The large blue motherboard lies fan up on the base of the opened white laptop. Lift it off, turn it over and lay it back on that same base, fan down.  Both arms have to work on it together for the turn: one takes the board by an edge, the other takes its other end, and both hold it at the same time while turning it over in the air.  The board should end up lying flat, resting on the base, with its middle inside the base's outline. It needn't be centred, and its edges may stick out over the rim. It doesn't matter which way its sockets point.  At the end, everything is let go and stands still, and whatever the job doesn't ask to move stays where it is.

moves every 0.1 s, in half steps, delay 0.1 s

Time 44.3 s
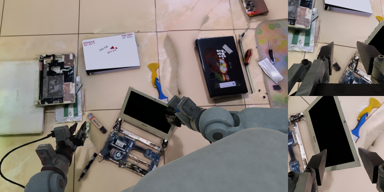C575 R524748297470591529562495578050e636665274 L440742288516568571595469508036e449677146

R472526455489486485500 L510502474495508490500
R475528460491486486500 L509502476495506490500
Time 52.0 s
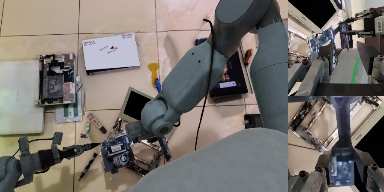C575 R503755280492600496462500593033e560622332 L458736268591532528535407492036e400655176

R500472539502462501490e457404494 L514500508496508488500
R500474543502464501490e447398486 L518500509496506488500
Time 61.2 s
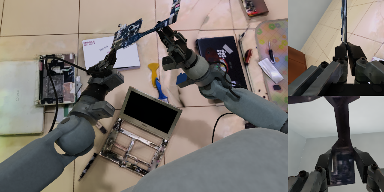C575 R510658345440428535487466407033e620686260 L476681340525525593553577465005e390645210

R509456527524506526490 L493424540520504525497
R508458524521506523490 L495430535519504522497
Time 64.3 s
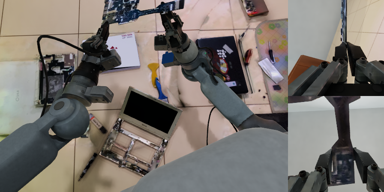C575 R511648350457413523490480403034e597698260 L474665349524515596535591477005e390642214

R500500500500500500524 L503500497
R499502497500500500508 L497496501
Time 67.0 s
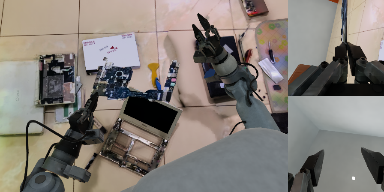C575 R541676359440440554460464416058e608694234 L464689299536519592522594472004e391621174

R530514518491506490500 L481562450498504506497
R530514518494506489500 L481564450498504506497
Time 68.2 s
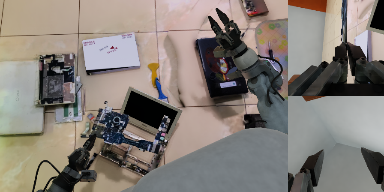C575 R556685371438461568444462427058e618688233 L459724273545524586507595470004e391629177

R504504501 L486572464498504506497
L487570467498504506497
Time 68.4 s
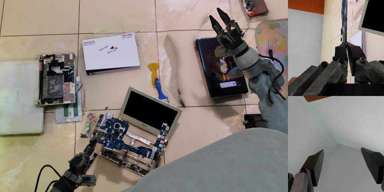C575 R557685371438461568443462427058e618688233 L458731270546525585505595469004e391633178

L490572466498506506497
L490576466497506507497
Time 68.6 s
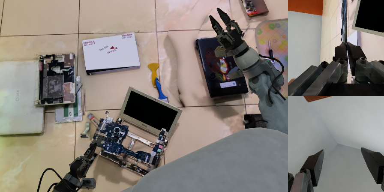C575 R557685371438461568443462427058e618688233 L457737267547526584503595469004e392637180

L487574467497506507497
L488574470498506506497
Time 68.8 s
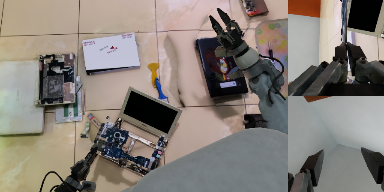C575 R557685371438462568443462427058e618688233 L457744264549527583500595469004e392641181

L490576470498506506497
L492576471497506507497
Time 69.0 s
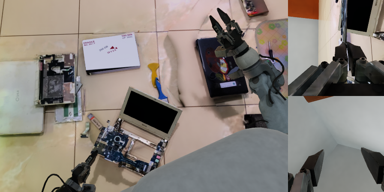C575 R557686371438462568443462427058e618688233 L456751261550528582498595469004e393646183

L490578475497506507497
L490578477499506508497
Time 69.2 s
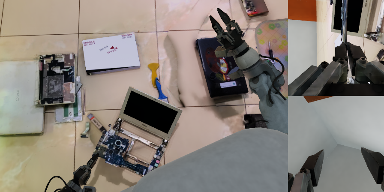C575 R557686371438462568443462427058e618688233 L456759259551530581496595468004e395651185

L490578477499506508497
L491578479498506506497
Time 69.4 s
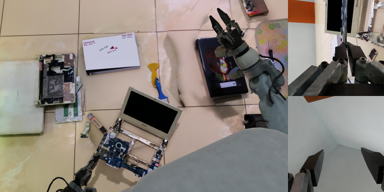C575 R557686371438462568443462427058e618688233 L456766257552530580493595468004e397656187

L491574484498504506497e530554505
L492566488e530550501
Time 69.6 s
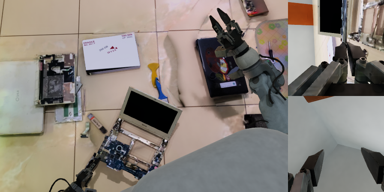C575 R557686371438462568443462427058e618688233 L456773256554531578491594468004e400662188

L490546492
L494538493
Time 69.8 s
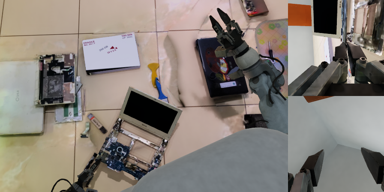C575 R557686371438462568443462427058e618688233 L455778256553532578490594468004e402666189

L496536494
L496534494
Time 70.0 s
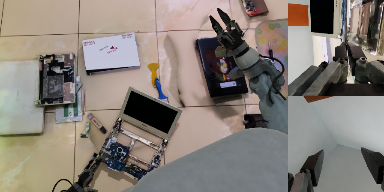C575 R557686371438462568443462427058e618688233 L455781256553532579490594468004e404668189

L496528494
L496524494
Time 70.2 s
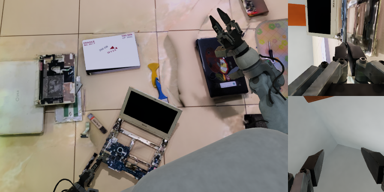C575 R557686371438462568443462427058e618688233 L455783256553532578490594468004e406671190

L498516495
L497516497
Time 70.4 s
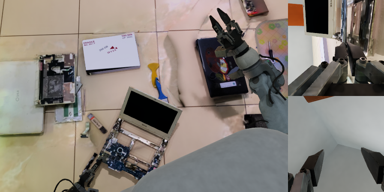C575 R557686371438462568443462427058e618688233 L455785256553532578490594468004e407672191

L497516497
L499518497
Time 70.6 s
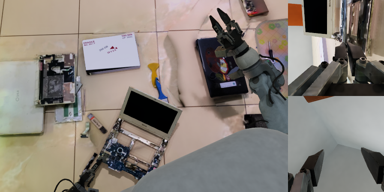C575 R557686371438462568443462427058e618688233 L455786256553532578490594468004e408673191

L497516497
L497512497
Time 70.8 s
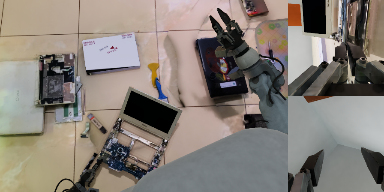C575 R557686371438462568443462427058e618688233 L455787256553532578490594468004e409674191

L497506497
L497502497
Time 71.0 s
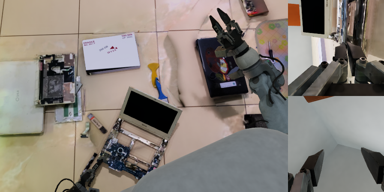C575 R557686371438462568443462427058e618688233 L455788256553532578490594468004e409675192

L499502497
L497502497
L497502497
L497502497
L497502497
L499502497
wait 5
L497508497497500501514
L498512495495500502509
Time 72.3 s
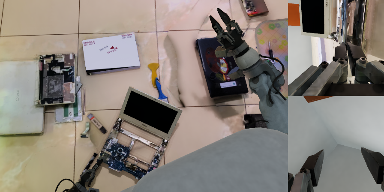C575 R557686371438462568443462427058e618688233 L455788255553533578490594468006e409675191

L498522495492500503509
L497528497490500503500
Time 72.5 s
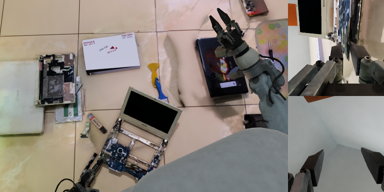C575 R557686371438462568443462427058e618688233 L455790254553535577489593465013e409675192

L498528499490500503505
L499528502492500503500
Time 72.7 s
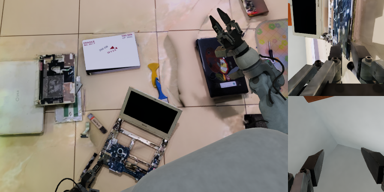C575 R557686371438462568443462427058e618688233 L455794254552539576488591461016e409675192

L500518506
L500510506496500500500
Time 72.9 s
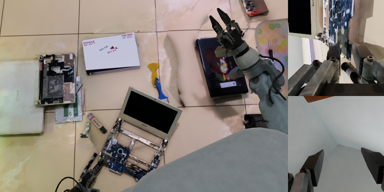C575 R557686371438462568443462427058e618688233 L455796254552541575487590459018e410676192

L496504500
L493498495
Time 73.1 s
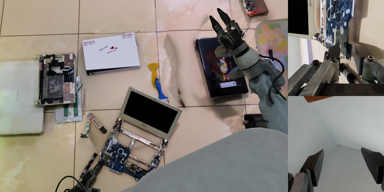C575 R557686371438462568443462427058e618688233 L455796254552542574488590458018e410676193

L487498484
L483500476
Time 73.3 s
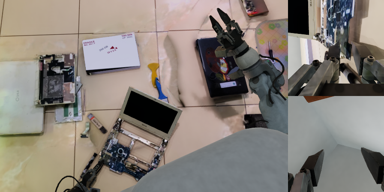C575 R557686371438462568443462427058e618688233 L455796253552541575488590459018e410676192

L478500468
L476498463
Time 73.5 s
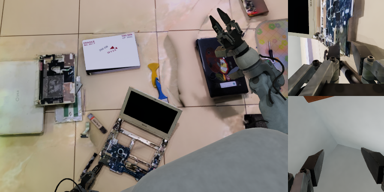C575 R557686371438462568443462427058e618688233 L453796250552541575488590459018e410676191

L475488460
L478476462
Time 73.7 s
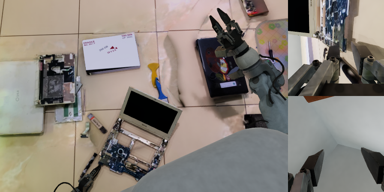C575 R557686371438462568443462427058e618688233 L451795246552542575488590458018e409674190

L483450472501500503532
L493432480500500500532
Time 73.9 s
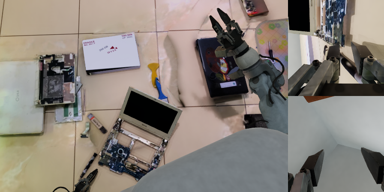C575 R557686371438462568443462427058e618688233 L448791243552542575487590458028e406669187

L498424489501500498522
L503422499503500499506
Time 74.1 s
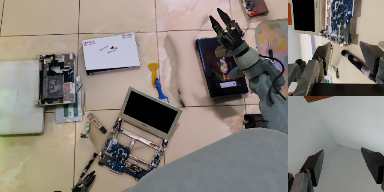C575 R557686371438462568443462427058e618688233 L447783241552542575487590458049e401663185

L506454502
L505482504
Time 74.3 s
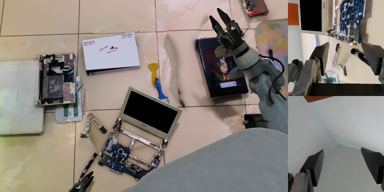C575 R557686371438462568443462427058e618688233 L447778241552542575487590458050e399658183

L505498504
hold
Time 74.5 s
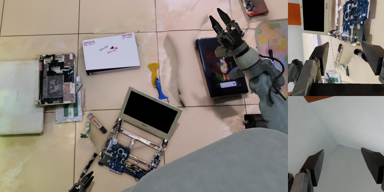C575 R557686371438462568443462427058e618688233 L448777241552541575488590459050e399657183

hold
hold
